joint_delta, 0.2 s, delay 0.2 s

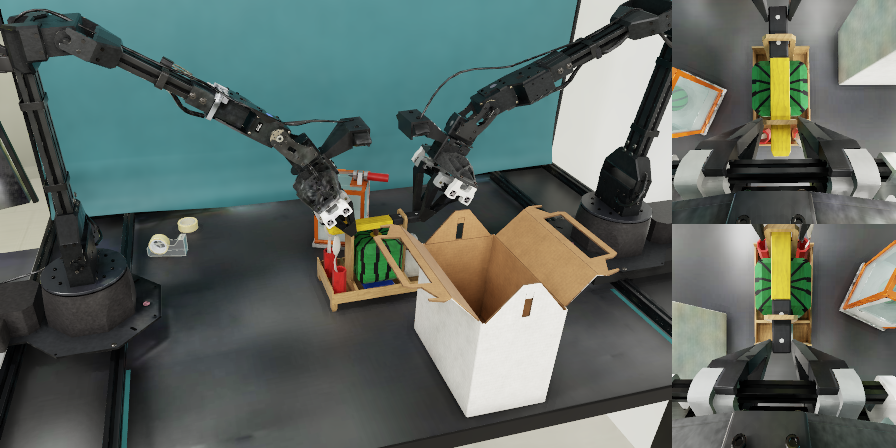R joints -5 -8 36 6 33 -9, 19 -82 145, -2 49 -87, 100 2 -1, 22. L joints 2 -2 34 -2 23 4, 16 47 141, 1 -56 -83, -100 -2 0, 38. Camera -811 277 627, 84 -21 -49, -24 -97 0

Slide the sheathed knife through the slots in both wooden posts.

R503499497496498509486 L500500500500499500494
